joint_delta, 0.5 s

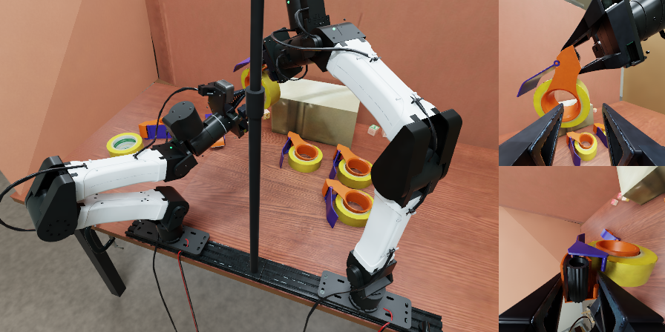R joints 49 92 107 -43 -7 74, 299 104 419, 51 72 -46, -8 -49 -87, 40. L joints -29 32 15 35 -1 2, 245 115 342, 84 -46 30, -47 -88 -3, 52. Camera -396 -123 733, 70 26 -67, 35 -94 0

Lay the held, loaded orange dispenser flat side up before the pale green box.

R503488508496494505460 L491510490506498505501
